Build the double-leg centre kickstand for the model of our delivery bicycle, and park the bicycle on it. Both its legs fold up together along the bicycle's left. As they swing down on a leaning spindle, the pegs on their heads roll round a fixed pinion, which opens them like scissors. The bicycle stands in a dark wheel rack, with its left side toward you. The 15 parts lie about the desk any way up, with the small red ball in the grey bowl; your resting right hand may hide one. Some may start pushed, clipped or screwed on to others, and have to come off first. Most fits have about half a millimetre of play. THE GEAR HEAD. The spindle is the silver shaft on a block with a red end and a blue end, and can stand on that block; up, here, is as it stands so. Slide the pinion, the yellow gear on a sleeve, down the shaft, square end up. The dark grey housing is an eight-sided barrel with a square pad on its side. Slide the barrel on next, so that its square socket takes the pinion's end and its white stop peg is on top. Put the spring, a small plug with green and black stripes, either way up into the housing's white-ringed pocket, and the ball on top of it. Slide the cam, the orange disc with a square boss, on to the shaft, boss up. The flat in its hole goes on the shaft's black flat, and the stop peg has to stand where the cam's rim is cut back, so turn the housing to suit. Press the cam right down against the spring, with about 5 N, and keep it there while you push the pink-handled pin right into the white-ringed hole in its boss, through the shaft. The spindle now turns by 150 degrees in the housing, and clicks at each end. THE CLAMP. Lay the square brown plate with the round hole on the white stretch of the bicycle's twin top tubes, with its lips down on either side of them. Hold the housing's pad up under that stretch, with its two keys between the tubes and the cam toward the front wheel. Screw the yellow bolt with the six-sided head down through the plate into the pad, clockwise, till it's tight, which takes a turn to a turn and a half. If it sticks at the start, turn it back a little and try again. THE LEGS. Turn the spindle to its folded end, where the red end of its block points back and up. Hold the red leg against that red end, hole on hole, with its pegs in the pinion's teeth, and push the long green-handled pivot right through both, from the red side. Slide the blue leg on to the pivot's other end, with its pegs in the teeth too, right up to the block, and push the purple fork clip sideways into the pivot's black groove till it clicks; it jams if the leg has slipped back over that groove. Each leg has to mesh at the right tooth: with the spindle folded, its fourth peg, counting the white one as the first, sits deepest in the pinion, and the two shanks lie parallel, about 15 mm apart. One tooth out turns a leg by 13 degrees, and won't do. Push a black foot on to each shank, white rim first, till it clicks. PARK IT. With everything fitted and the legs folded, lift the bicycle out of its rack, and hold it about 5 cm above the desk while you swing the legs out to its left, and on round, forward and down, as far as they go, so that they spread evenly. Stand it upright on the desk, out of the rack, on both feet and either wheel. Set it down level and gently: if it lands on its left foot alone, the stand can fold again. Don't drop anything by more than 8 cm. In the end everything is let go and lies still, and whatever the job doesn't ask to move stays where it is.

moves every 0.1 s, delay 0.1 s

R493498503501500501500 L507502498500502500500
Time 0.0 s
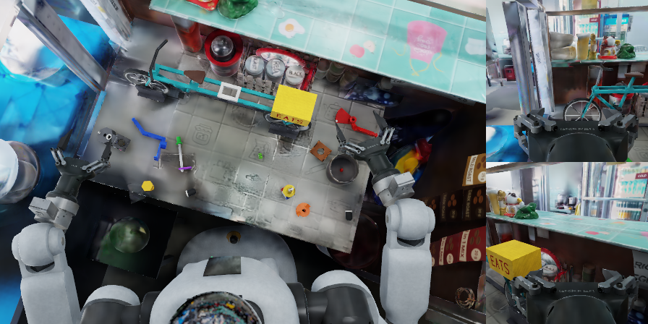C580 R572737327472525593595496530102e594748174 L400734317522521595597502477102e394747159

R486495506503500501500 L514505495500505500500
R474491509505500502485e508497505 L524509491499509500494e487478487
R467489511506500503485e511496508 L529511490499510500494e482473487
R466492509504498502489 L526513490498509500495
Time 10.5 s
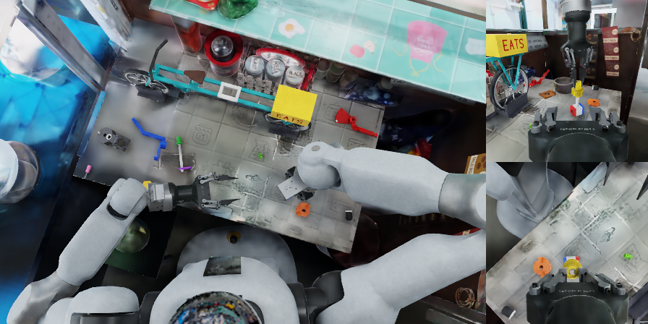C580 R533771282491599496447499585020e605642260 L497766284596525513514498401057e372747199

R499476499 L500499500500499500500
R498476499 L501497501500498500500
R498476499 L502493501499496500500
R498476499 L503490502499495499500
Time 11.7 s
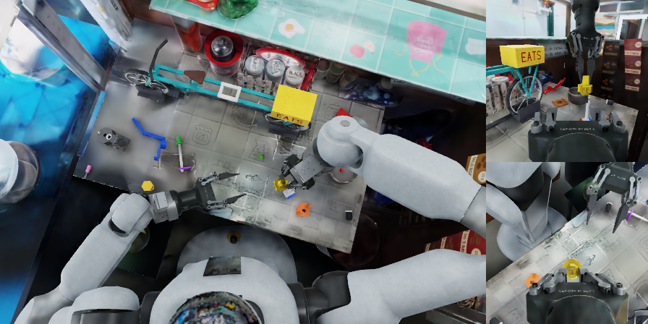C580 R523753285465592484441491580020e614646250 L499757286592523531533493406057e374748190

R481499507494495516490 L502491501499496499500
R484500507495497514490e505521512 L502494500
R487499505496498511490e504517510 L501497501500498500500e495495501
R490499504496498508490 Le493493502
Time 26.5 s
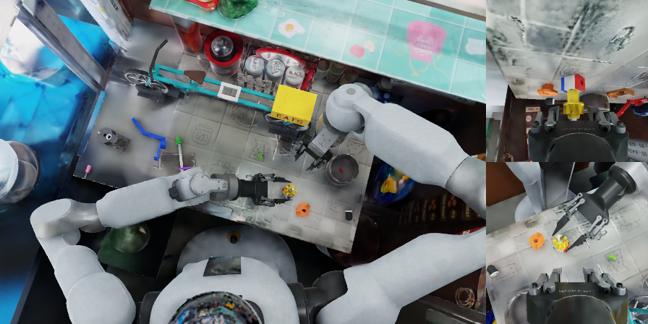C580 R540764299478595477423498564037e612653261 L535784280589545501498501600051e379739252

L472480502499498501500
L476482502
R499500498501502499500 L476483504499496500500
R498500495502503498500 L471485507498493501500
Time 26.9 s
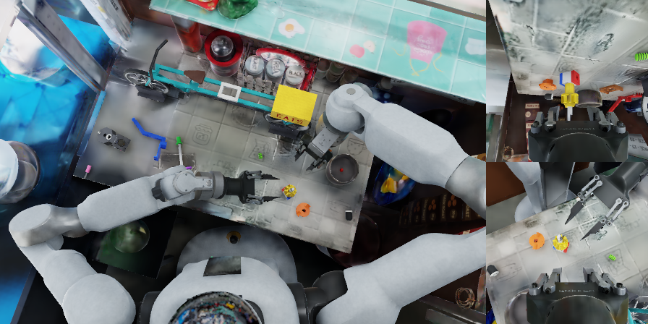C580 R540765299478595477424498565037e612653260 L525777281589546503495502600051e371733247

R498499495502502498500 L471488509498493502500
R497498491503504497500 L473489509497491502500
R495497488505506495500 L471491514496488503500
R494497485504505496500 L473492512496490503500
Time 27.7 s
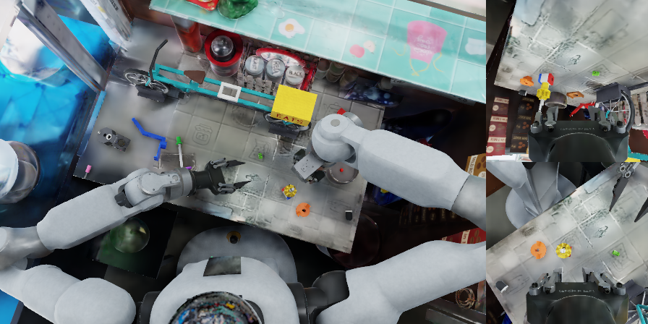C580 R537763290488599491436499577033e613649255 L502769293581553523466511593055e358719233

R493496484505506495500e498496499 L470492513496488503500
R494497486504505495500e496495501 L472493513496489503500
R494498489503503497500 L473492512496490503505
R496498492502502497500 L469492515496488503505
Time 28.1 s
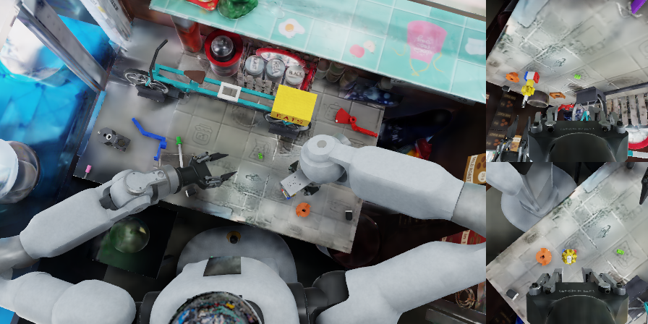C580 R535762285494600497443499582033e612647255 L491766298575558532451515586056e354713227

R497498494502502498500 L472491515497489503500
R498499498 L472491514497489503500
Re491486499 L470490515496488503500
Re489483498 L472492514496489503500
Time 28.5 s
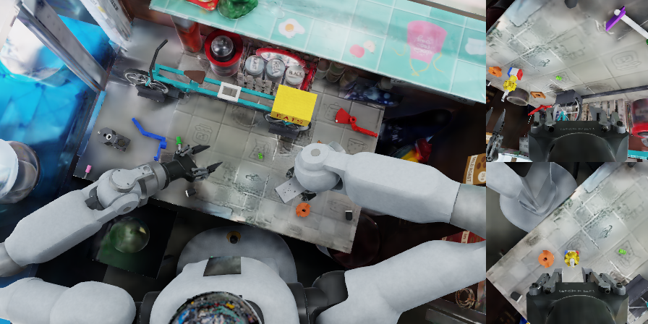C580 R534762282496600499445498583033e611645255 L479763305566563541437518575060e351707223

R502499501 L472491515497489503500
L469491516496488503500
L472491515497490503500
Re489485499 L472491515497490503506
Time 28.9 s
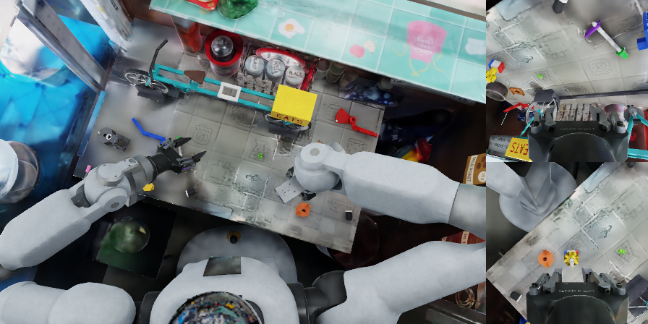C580 R534762283496600500445498583033e608642255 L468759311556568547425520563060e350702220

Re487482499 L469491516496488503506
L470491516497488503500
L470491516497489503500
L468491517496488504500
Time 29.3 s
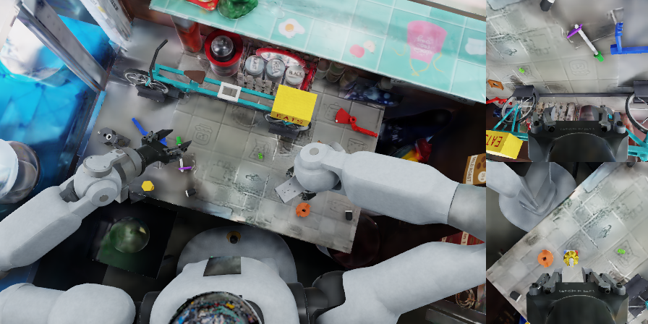C580 R534762283496600500445498583033e606638254 L456756317546573551415520549065e350700219

Re489487499 L470491517497489504500
Re487485499 L472492515497489503500
L469493515495488502500
L472493514496489502500
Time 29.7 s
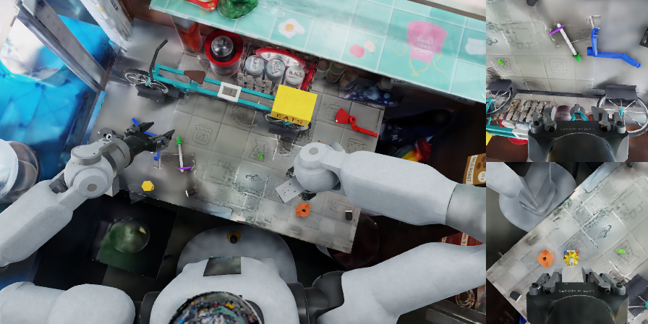C580 R534762283496600500445498583033e604636254 L444754323533578553407518532066e350699220

L471500512496489502500
Re490489499 L468508507494489501500
Re488487499 L471508505495490500500
L470513502494490500500
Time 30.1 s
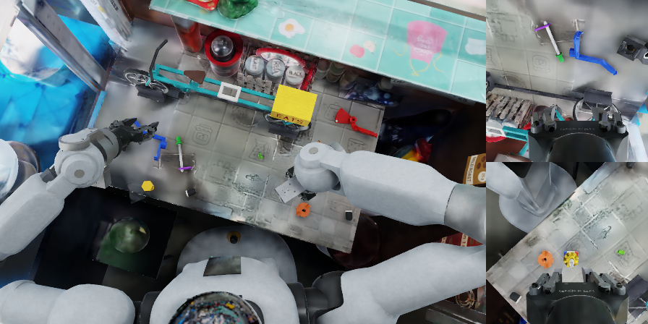C580 R534762283496600500445498583033e602634254 L432754327524582551403518516066e350699221

L469519498493490500500
L466521498493489500500
L467523496493489499500
Re490490499 L467523496492489499500
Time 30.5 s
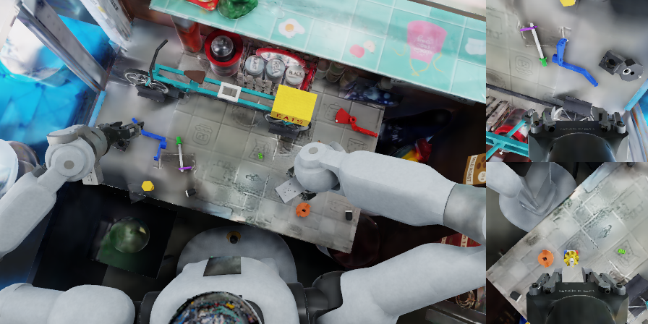C580 R534762283496600500445498583033e601633254 L421761327518587547402520501066e349698218

Re489489499 L467523496492490499500
L479514498496494500500
L478515497495493499500
L474519496493491499500
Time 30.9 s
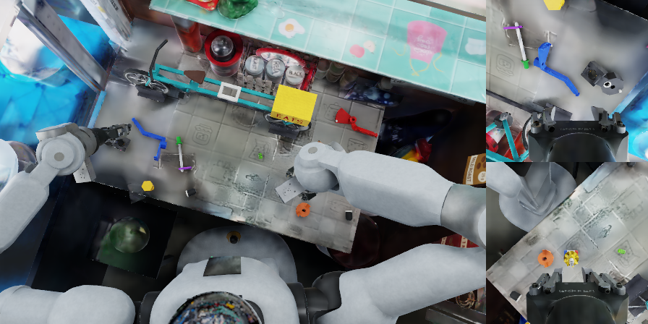C580 R534762283496600500445498583033e599630253 L411768326514590541403521488066e349697217

L466522496492489500500
L479514497495493500500
Re492493500 L482513498496495499500
Re492492499 L483514497496495499500
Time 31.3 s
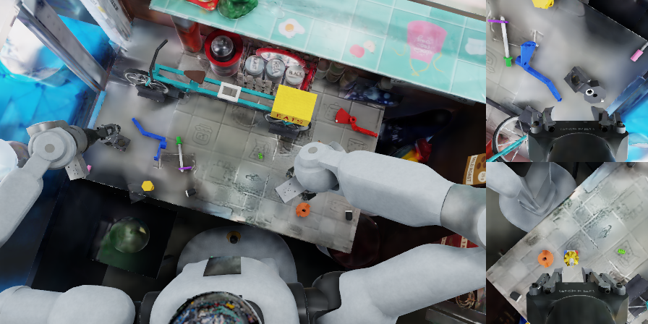C580 R534762283496600500445498583033e598630253 L401774325510593535405520476066e349697217

L481514497496494500500
L485511497496495500500
L488510498497496500500
L492508498498497499500
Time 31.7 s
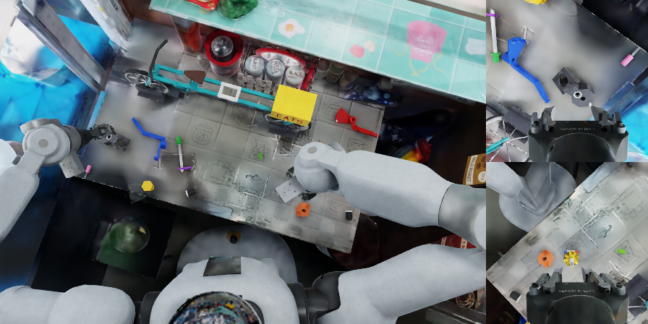C580 R534762283496600500445498583033e597628253 L395778325509595531407519468066e349697217

L494506498498498499500
L494506498498498500500
Re494495500 L493506498498498500500
Re493494500 L494506498498498500500
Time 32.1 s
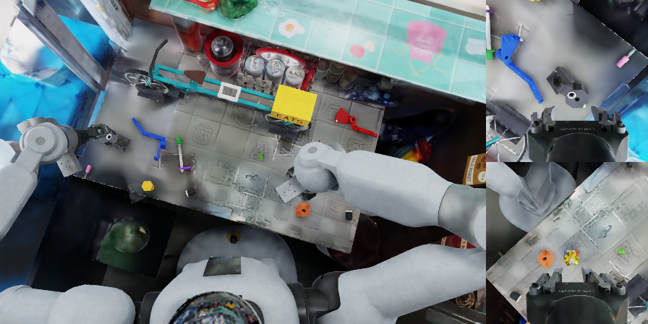C580 R534762283496600500445498583033e596628253 L392780324508595530408519465066e349697217

L493506498498498500500
L496505498
L498503498
L500502498
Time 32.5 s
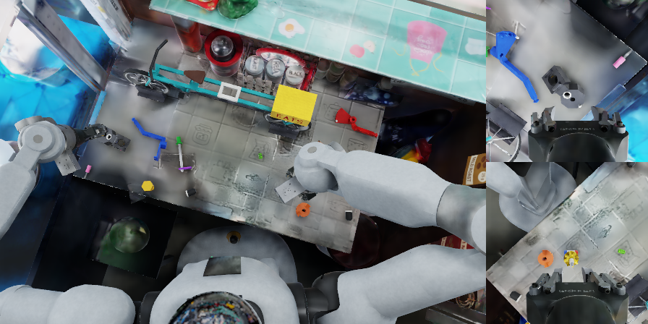C580 R534762283496600500445498583033e595627253 L390781324508596528409518463066e349698217

L501502498
L501502498
L500502499
L500501499
hold
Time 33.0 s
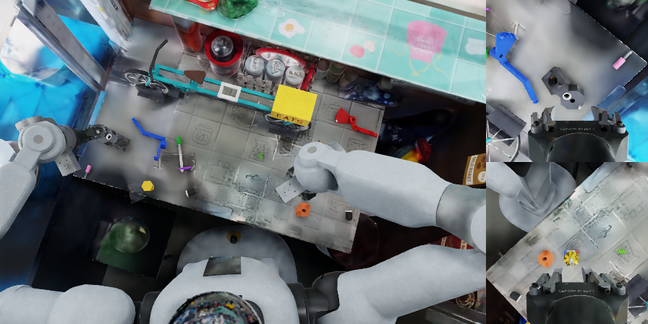C580 R534762283496600500445498583033e595627253 L390782324508596528409518463066e349698217

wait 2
R499508500500500500494 L500505501
R499515499500501500494 L501510503
R501520497499502499492 L502517505
R501518497499501499495 L502518506
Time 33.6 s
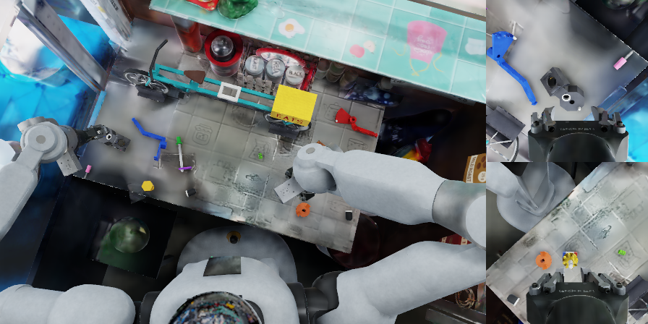C580 R534765283496600500446498584027e594628256 L390784325508596528409518463066e349699218

R501516498 L501517505
R501511500500501500500 L501512504
R501507500 L501510503
R501504501e492496503 L501508503
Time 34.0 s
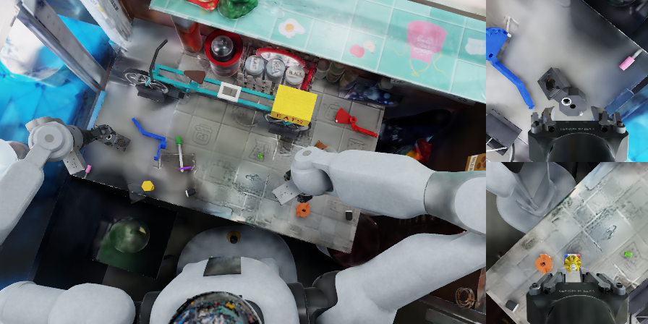C580 R534770282496600499446498584024e593630261 L391790326508596528409518463066e350701220

R501504501e491495503 L500508503
R502503501 L501507503
R501502501 L501507503
R500502501500500500476 L501506503
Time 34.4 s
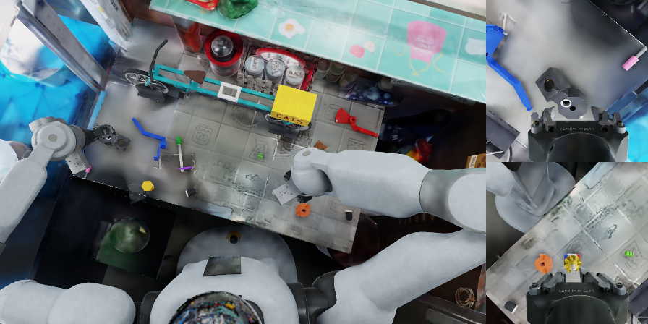C580 R534772282496600500447498585024e591629262 L391793327508596528409518463066e350702221

R500501501500500500476 L500506502
R500501501500500500486e494496501 L500503502501499500470
R500500501500500500493e494496500 L500501501501499500470
R501500501500500500493 L501500500500500500479
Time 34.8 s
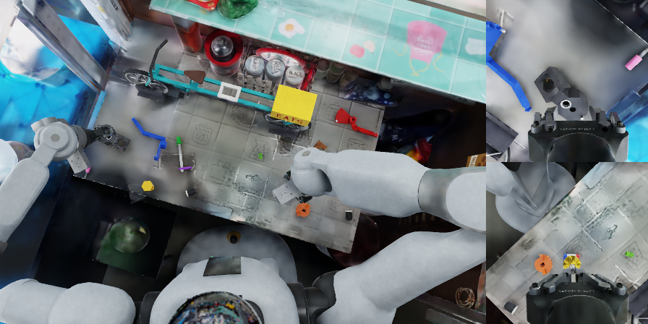C580 R534772282496600499446498584008e590629262 L391795328508596528409519462054e351703222

R501500501500500500493 L500500500500500500486
L500500500500500500486
L500500500500500500486
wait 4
R500497500 L500496500
R500493500 L500492500
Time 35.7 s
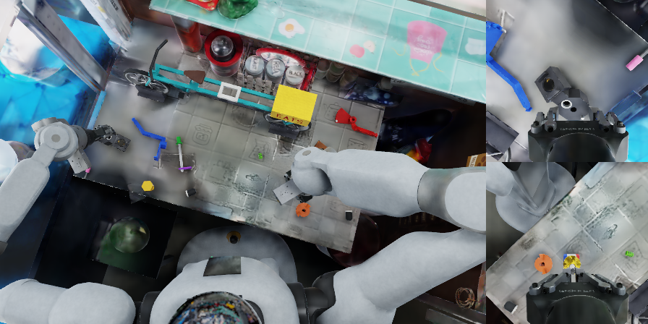C580 R534772282496600499447498585008e589628262 L391795328508596528409519462051e350703222

R496488501502499500493 L499483501
R493485503502498500493 L499475503
R486488506505494501493 L499471504
R480492511508491502493 L500470503
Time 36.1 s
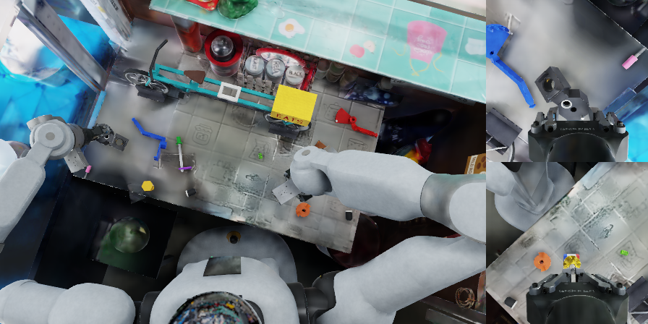C580 R533768284496600502445496583008e589626259 L391789327508596528409518462051e350702221

R476496512509490502493 L505472502501502500490
R475499513509490502493 L510475502502503500490
R481501508506492501493 L518481500502505501490
R487501504504494501493 L523484499502506501490
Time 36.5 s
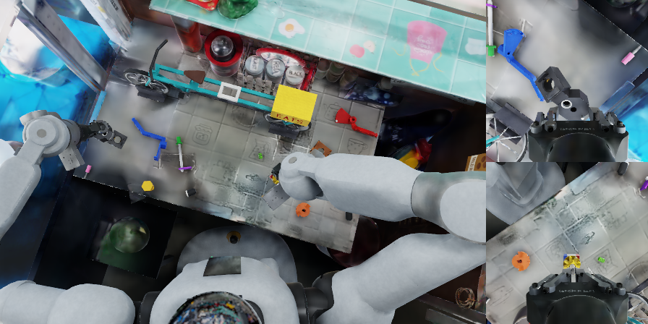C580 R524766289493599514435485574008e585625261 L394780327508596528408518465051e350700221

R493501502504475497493 L530487499502508501490
R497501499504455493493e481489499 L532488499502509501490
R501500496503450491493 L533488499503509501490
R501500497503450492493 L532488499503508501490
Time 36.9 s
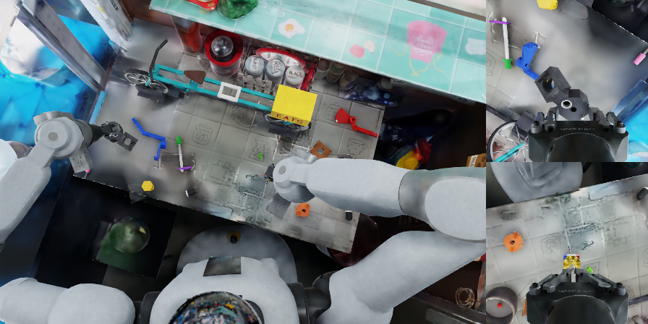C580 R521766290491598516408485537008e579622262 L405776326509595529405517475051e350701224

R502500498504450492493 L532488499502508501490
R501500497504450492493e502501500 L532488499502508500490
R500500496503450492493e509505502 L531489498502508500490
R497500496503450493493 L531489498502509501490
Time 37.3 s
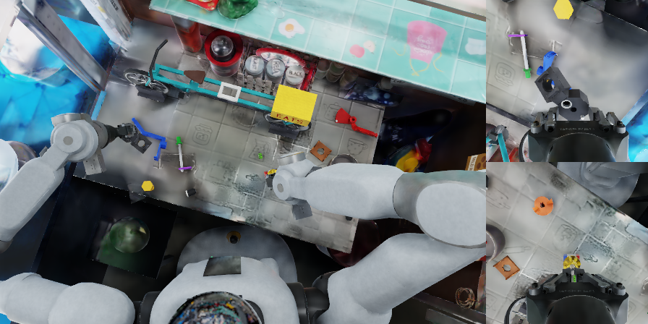C580 R522766290491598516407498462008e576620261 L417772325511595530402516486051e352703228

R490501497500470495493 L532489498503509501490
R483502497496489497493 L532489498503508501490e504498516
R471502501495492497493e477507523 L528490498502507501490e504495516
R463502503494490496493e473511528 L526491498502507501490
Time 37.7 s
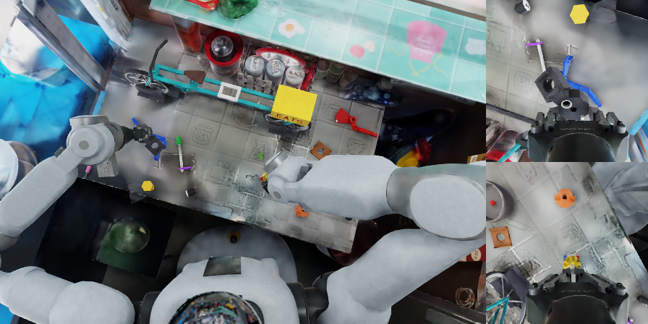C580 R518767288493599511428503430008e573621264 L429768323514594531401515497051e353704233

R466502503495490497493 L520493499501506501490
R470501504496492498493 L517494499501505500490
R474501501496493498493 L514494500501503500490
R476501502497494498493e486512517 L512494500501503501490e501490508
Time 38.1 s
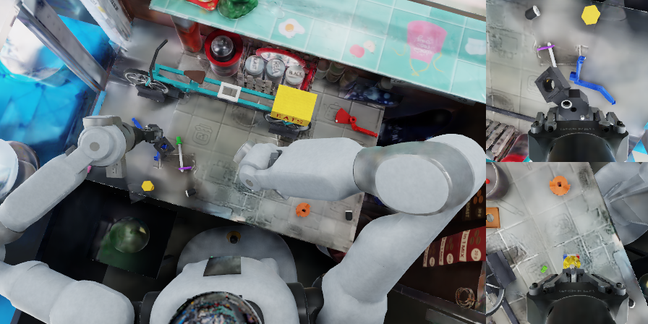C580 R506768289498600503438501422008e563625273 L436766322515594531401514505051e355704238

R481501501497495498493e492513516 L511495500501503500490e500487507
R483501500497496499493 L508496500
R488500500499497499493 L504497500501501500490
R490500499499498500493 L504497501
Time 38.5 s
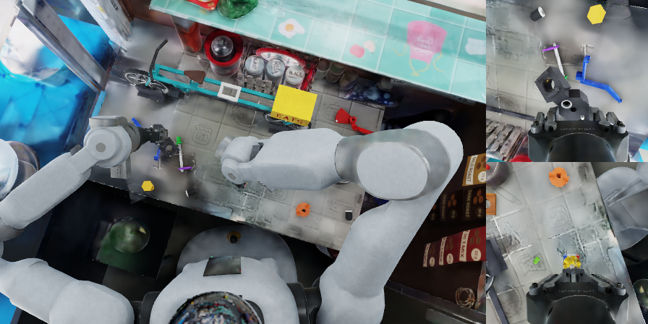C580 R500768290501600500443500418008e559628278 L440765322516594531401514508051e355701241

R491500498498498500493e500508508 L505497501501501500490e500490504
R490500499498498499493e500510509 L505497501501502500490e500488505
R490500500498498500493 L504497501
R490500500499498500493 L503497501
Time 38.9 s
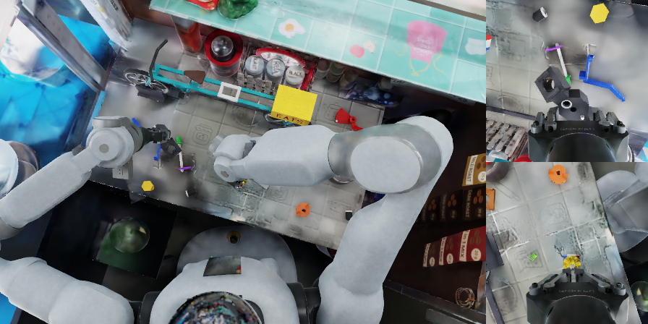C580 R497768290502600498445499416008e557630280 L441765322516593532401514510051e355699242

R493500499 L503497501
R495500498 L503498501
R498500499 L501498501e500494502
R498500499 L501498501e500494502
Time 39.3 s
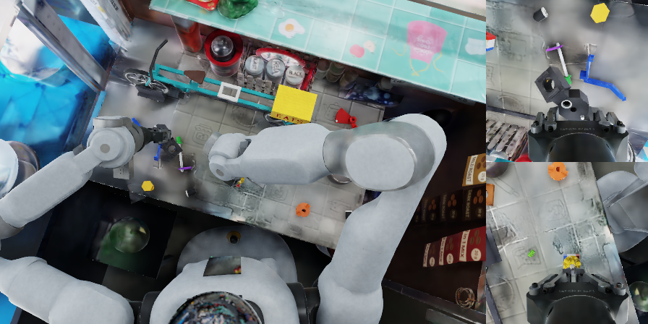C580 R495769290502600497446499416008e556631281 L442764322516593532401514510051e355698242

R498499499 L500498501
R498499498
R499500499
hold
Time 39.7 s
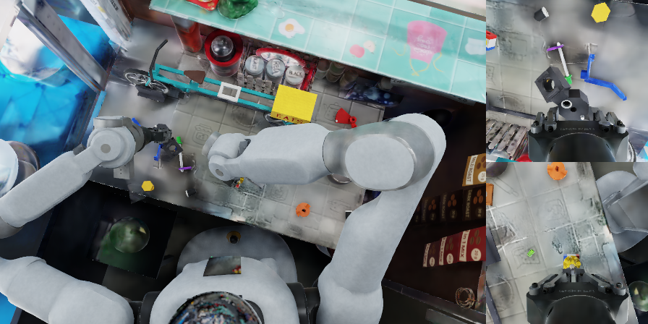C580 R495769290502600497446499416008e555631281 L442764322516593532401514510051e355697242

hold
hold
hold
hold
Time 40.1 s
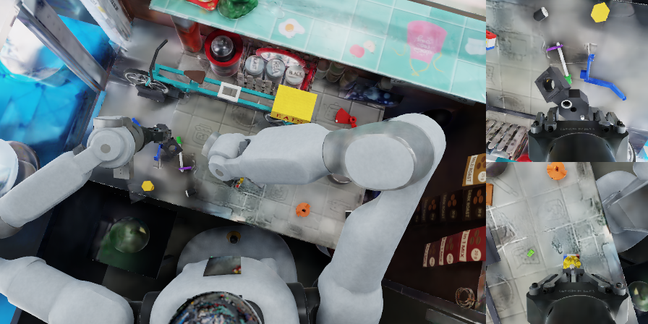C580 R495769290502600497447499416008e555631282 L442764322516593532401514510051e355697242

R500502500499499500493 L502499499500502501490
R500504499 L504499498501503501490
R500506499 L509499495501505501490
R501507500 L514499492501507501490
R501507500 L516499491501508501490e501493505
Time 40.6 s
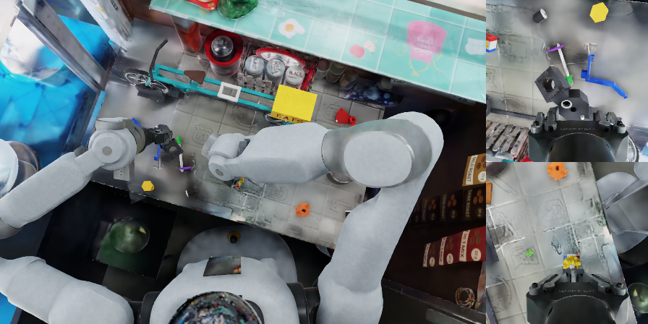C580 R495770290502600496447498415008e555633283 L444763321516593532402512515051e355696243

R501506500e503509507 L516499490501508501490e501491504
R501504500e504508506 L515498490501508501490
R499503500 L517499490502509501490
R499502500499500500521 L517498490502509501490
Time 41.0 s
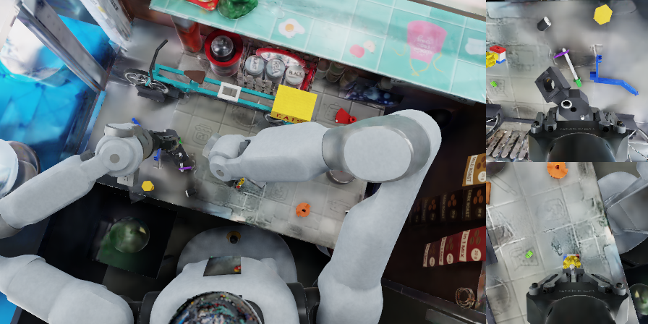C580 R495772290503600497447498415008e556635284 L450763317519593532404510526051e356695244

R500501500499500500521 L517499489501509501490
R500496499500500500517 L516499490501509501490
R500491500500500500505 L516499490501508501490e503492507
R502484501501502501500 L516499490501508501490e503490508
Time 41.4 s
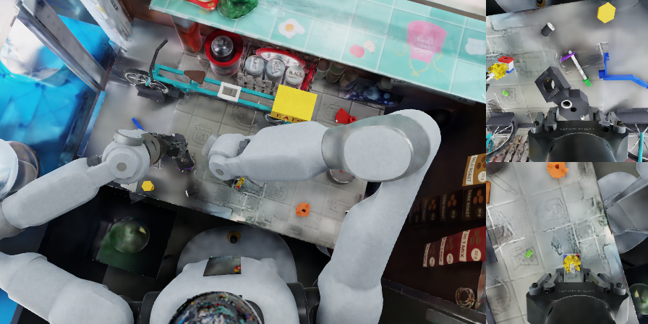C580 R495771290503600496448498415027e557634284 L455762313521592532407508537051e357694246

R503480502502504502500 L516498490502509502490
R507485505504508503500 L515499490502509501490
R510492508506511504500e522495489 L516498489501509501490
R516499509507514505500e527500492 L515499490501508501490e505491509
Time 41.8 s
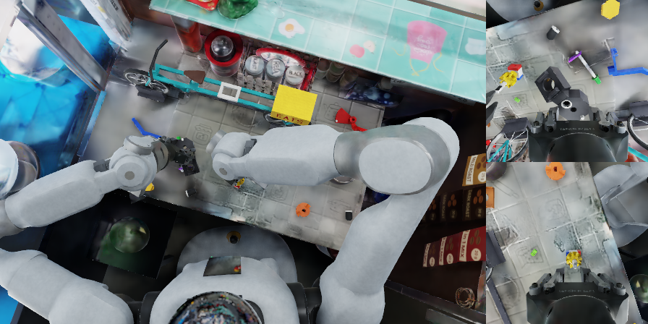C580 R496765292499600501441500419027e561630279 L461762309523592532412506548051e358692249

R516503508507515506500 L517498490502508501490e505488510
R518507507508515506500 L515499490501508502490
R518508508508515506500 L516499490501509501490
R519515506507516505500 L516498490501508501490
